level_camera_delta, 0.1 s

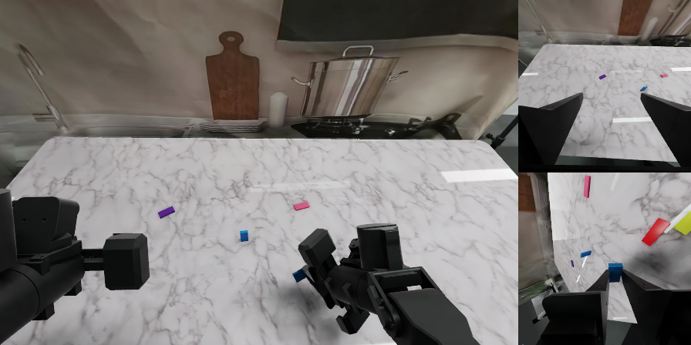R 101 527 211, -48 73 49, 47 69 -56, 16. L -229 348 185, -1 66 75, 100 -1 2, 85. Camera 621, 0 73 68, 100 0 0

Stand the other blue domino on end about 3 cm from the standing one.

R486489508517491498497 L500500500500500500500
